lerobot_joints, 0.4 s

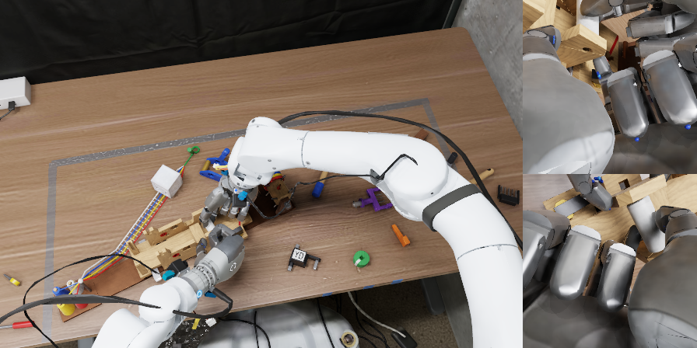R joints 33 -8 -108 -68 93 -56 -5, 490 121 75, -55 54 -64, -42 49 77, 18, tips -59 -150 230, -57 -176 231, -30 -145 134, -9 -147 131, 10 -154 122. L joints 60 58 29 -130 131 -27 -1, 458 112 71, 87 22 -44, 25 -97 3, 37, tips -63 145 225, -63 194 226, -30 153 127, -9 155 123, 10 161 115. Camera 47 80 1131, 46 -9 -88, -19 -98 0
{"right_j1.pos": 32.6, "right_j2.pos": -7.6, "right_j3.pos": -108.3, "right_j4.pos": -68.2, "right_j5.pos": 92.6, "right_j6.pos": -56.3, "right_j7.pos": -5.1, "right_grip.pos": 19, "right_thumb_x.pos": -59.3, "right_thumb_y.pos": -149.7, "right_thumb_z.pos": 230.2, "right_index_x.pos": -56.8, "right_index_y.pos": -175.8, "right_index_z.pos": 231.1, "right_middle_x.pos": -30.0, "right_middle_y.pos": -144.6, "right_middle_z.pos": 134.2, "right_ring_x.pos": -9.0, "right_ring_y.pos": -146.8, "right_ring_z.pos": 130.5, "right_little_x.pos": 10.0, "right_little_y.pos": -153.5, "right_little_z.pos": 122.4, "left_j1.pos": 60.5, "left_j2.pos": 58.1, "left_j3.pos": 29.3, "left_j4.pos": -130.4, "left_j5.pos": 130.6, "left_j6.pos": -27.1, "left_j7.pos": -0.9, "left_grip.pos": 39, "left_thumb_x.pos": -63.2, "left_thumb_y.pos": 144.7, "left_thumb_z.pos": 224.5, "left_index_x.pos": -63.0, "left_index_y.pos": 194.4, "left_index_z.pos": 226.0, "left_middle_x.pos": -29.8, "left_middle_y.pos": 152.9, "left_middle_z.pos": 127.1, "left_ring_x.pos": -9.0, "left_ring_y.pos": 154.8, "left_ring_z.pos": 123.4, "left_little_x.pos": 10.4, "left_little_y.pos": 160.5, "left_little_z.pos": 115.1}

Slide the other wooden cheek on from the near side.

{"right_j1.pos": 32.6, "right_j2.pos": -7.5, "right_j3.pos": -108.4, "right_j4.pos": -68.0, "right_j5.pos": 92.4, "right_j6.pos": -56.3, "right_j7.pos": -4.9, "right_grip.pos": 40, "right_thumb_x.pos": -62.7, "right_thumb_y.pos": -143.1, "right_thumb_z.pos": 232.4, "right_index_x.pos": -58.8, "right_index_y.pos": -181.1, "right_index_z.pos": 232.6, "right_middle_x.pos": -29.9, "right_middle_y.pos": -144.5, "right_middle_z.pos": 134.2, "right_ring_x.pos": -9.0, "right_ring_y.pos": -146.8, "right_ring_z.pos": 130.5, "right_little_x.pos": 10.0, "right_little_y.pos": -153.5, "right_little_z.pos": 122.4, "left_j1.pos": 60.4, "left_j2.pos": 58.0, "left_j3.pos": 29.3, "left_j4.pos": -130.3, "left_j5.pos": 130.6, "left_j6.pos": -27.1, "left_j7.pos": -0.9, "left_grip.pos": 0, "left_thumb_x.pos": -63.2, "left_thumb_y.pos": 144.7, "left_thumb_z.pos": 224.5, "left_index_x.pos": -63.0, "left_index_y.pos": 194.3, "left_index_z.pos": 226.0, "left_middle_x.pos": -29.8, "left_middle_y.pos": 152.9, "left_middle_z.pos": 127.1, "left_ring_x.pos": -9.0, "left_ring_y.pos": 154.7, "left_ring_z.pos": 123.5, "left_little_x.pos": 10.3, "left_little_y.pos": 160.5, "left_little_z.pos": 115.1}
